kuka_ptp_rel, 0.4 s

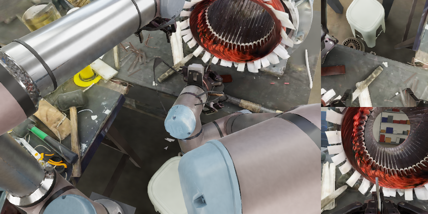R joints 128 -49 110 -212 -126 -165, 570 109 118, 91 -3 -41, 0 -100 7, 5. L joints 75 -78 93 -104 -90 -25, 579 291 215, 0 0 -100, -18 98 0, 88. Camera 74 6 758, 42 29 -86, 32 -93 -16

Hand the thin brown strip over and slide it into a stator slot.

R: PTP_REL {A1 -4.22, A2 3.70, A3 -4.30, A4 -0.12, A5 1.76, A6 -2.08}
R: GRIP(0.1)
L: PTP_REL {A1 -0.06, A2 -0.03, A3 0.21, A4 -0.17, A5 0.00, A6 -0.06}
